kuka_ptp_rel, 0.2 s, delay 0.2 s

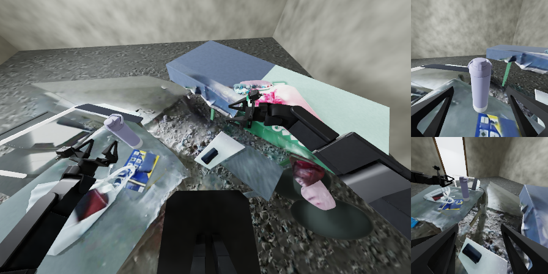R joints -30 37 41 -85 -45 47 12, 547 -86 418, 26 94 -24, 96 -26 0, 79. L joints -29 -39 13 94 38 -12 14, 442 444 360, 99 -8 -7, -8 -100 -1, 98. Torso joints 100. Base. Camera 218 26 790, 50 -2 -87, -1 -100 1

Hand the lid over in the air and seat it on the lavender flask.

R: GRIP(80.0)
L: PTP_REL {A1 -1.14, A2 0.00, A3 0.60, A4 0.52, A5 0.04, A6 -0.21, A7 0.58}
L: GRIP(100.0)
